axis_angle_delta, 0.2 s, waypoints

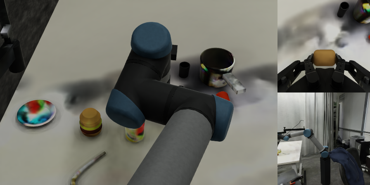R 719 -417 843, 34 -17 -93, -45 -89 0, 56. Camera 15 -147 1561, 71 -23 -67, -31 -95 0

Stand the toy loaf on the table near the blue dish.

position: 0.1 0.1 1.3; rotation: 0.32 0.44 -0.84 0.1; gripper: 1.6
